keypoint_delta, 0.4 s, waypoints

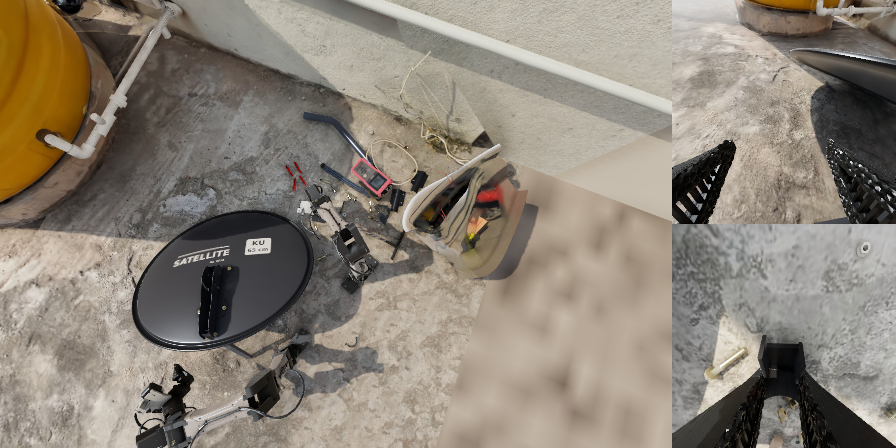R -86 1285 267, -15 99 2, 17 1 99, 31. L -583 1004 -364, -59 55 59, 69 -4 72, 94. Camera 1301, 0 99 17, 100 0 0

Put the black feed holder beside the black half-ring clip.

R535371437463490546453489484 L500500500500500500500500500
